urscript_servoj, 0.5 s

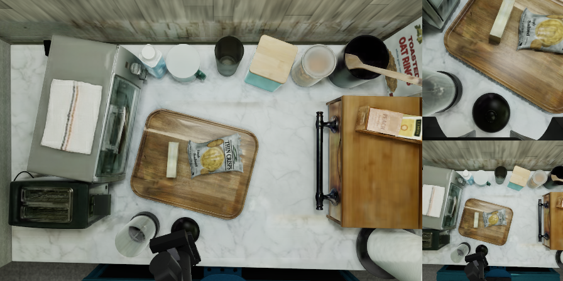R joints 32 71 59 -49 7 13, 231 129 147, 47 14 -87, 29 -96 0, 48. Camera 510 38 1059, 4 1 -100, 1 -100 -1
servoj([0.5505, 1.2346, 1.0218, -0.8594, 0.1231, 0.2211])
rq_move(91)

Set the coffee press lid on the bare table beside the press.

servoj([0.5513, 1.2322, 1.0359, -0.8752, 0.1162, 0.2056])
rq_move(92)
